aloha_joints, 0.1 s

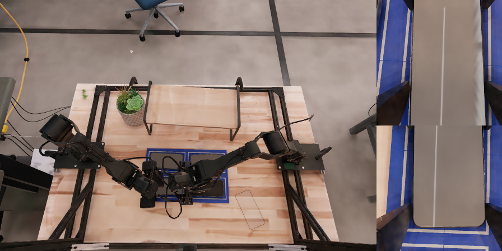R joints 17 130 95 -32 6 14, -134 41 23, -1 40 -91, 100 3 0, 70. L joints -29 97 47 -16 -13 -28, -137 135 23, 1 -45 -89, -100 -3 0, 71. Camera -308 11 1028, 42 -1 -91, 0 -100 1
[-0.512, 1.695, 0.820, -0.281, -0.228, -0.496, 0.88, 0.298, 2.271, 1.653, -0.554, 0.109, 0.244, 0.88]

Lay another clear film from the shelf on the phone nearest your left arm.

[-0.512, 1.696, 0.822, -0.284, -0.228, -0.496, 0.75, 0.298, 2.271, 1.653, -0.554, 0.110, 0.244, 0.76]
